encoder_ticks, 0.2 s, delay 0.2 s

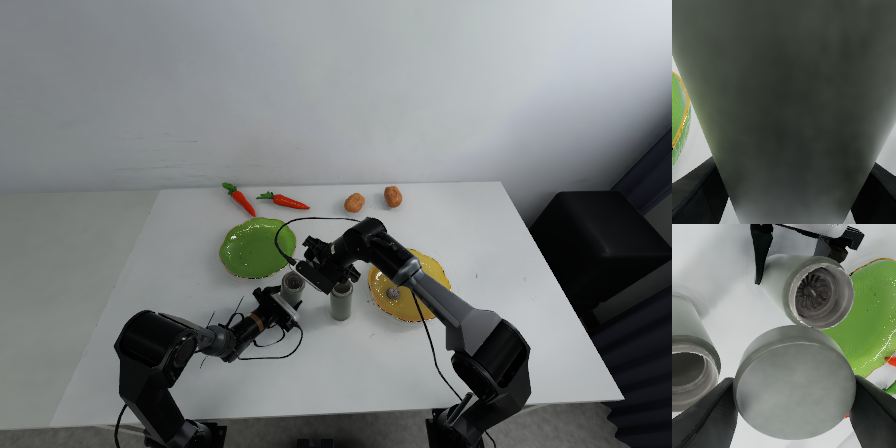R joints 40 97 -95 8 63 -112, 310 -1 234, 28 38 -88, 43 77 47, 60. L joints -23 105 -23 17 -57 10, 330 92 53, 71 -58 -40, -69 -68 -24, 61. Camera -69 -17 854, 64 -3 -77, -5 -100 0
2503,3147,971,2143,2770,774,60,1791,3246,1787,2239,1405,2156,61

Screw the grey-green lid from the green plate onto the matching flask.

2503,3147,971,2143,2770,774,20,1706,3214,1804,2064,1414,2373,20
